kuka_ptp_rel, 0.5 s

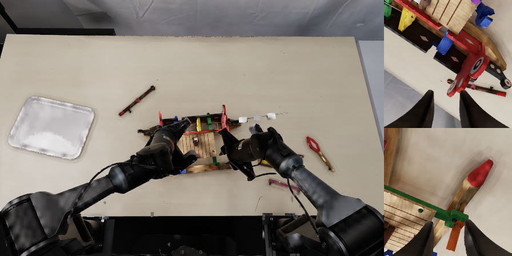R joints 28 85 -44 22 45 70, 217 -121 100, 8 30 -95, -82 -53 -23, 28. L joints -58 89 -61 38 50 64, 276 58 170, 59 -3 -81, -48 79 -38, 21. Camera 7 2 933, 34 -2 -94, 0 -100 2

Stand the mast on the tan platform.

R: PTP_REL {A1 0.35, A2 -0.41, A3 -2.57, A4 0.07, A5 1.74, A6 -12.92}
R: GRIP(27.3)
L: PTP_REL {A1 4.41, A2 -8.25, A3 3.10, A4 1.69, A5 -1.38, A6 -5.99}
L: GRIP(22.0)
